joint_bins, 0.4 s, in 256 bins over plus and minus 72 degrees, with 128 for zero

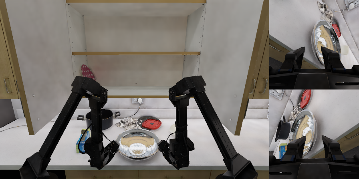R joints 33 37 59 23 -69 56, 349 -154 103, 88 12 -46, -29 -64 -71, 47. L joints -39 36 57 -31 -66 -54, 343 131 98, 87 -11 -47, 30 -64 71, 49. Camera -289 1 627, 97 1 -25, 1 -100 0

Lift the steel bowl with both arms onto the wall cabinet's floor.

126 130 124 126 129 127 188 130 130 125 130 129 129 195
